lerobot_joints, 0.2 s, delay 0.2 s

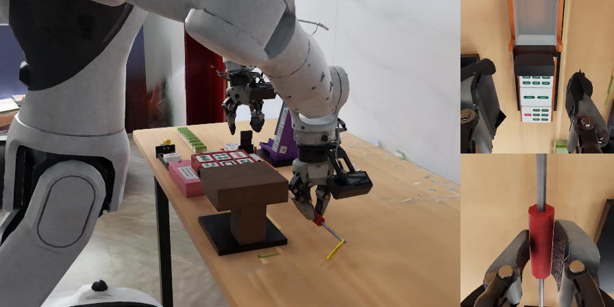R joints -14 -29 -9 -98 136 39 -57, 362 -312 46, 3 -6 -100, -100 0 -3, 18. L joints -36 -93 68 -98 -11 -16 -6, 365 55 122, 0 -24 -97, -100 1 -1, 55. Camera -75 -1043 442, 33 89 -31, 94 -34 0
{"right_j1.pos": -14.4, "right_j2.pos": -29.2, "right_j3.pos": -9.1, "right_j4.pos": -98.4, "right_j5.pos": 135.6, "right_j6.pos": 39.0, "right_j7.pos": -56.9, "right_grip.pos": 15, "left_j1.pos": -36.1, "left_j2.pos": -92.6, "left_j3.pos": 68.0, "left_j4.pos": -98.2, "left_j5.pos": -10.6, "left_j6.pos": -16.0, "left_j7.pos": -6.1, "left_grip.pos": 46}

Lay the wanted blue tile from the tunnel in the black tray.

{"right_j1.pos": -14.4, "right_j2.pos": -29.2, "right_j3.pos": -9.1, "right_j4.pos": -98.4, "right_j5.pos": 135.6, "right_j6.pos": 39.0, "right_j7.pos": -56.9, "right_grip.pos": 4, "left_j1.pos": -34.1, "left_j2.pos": -95.1, "left_j3.pos": 69.4, "left_j4.pos": -96.3, "left_j5.pos": -12.2, "left_j6.pos": -15.8, "left_j7.pos": -10.1, "left_grip.pos": 47}
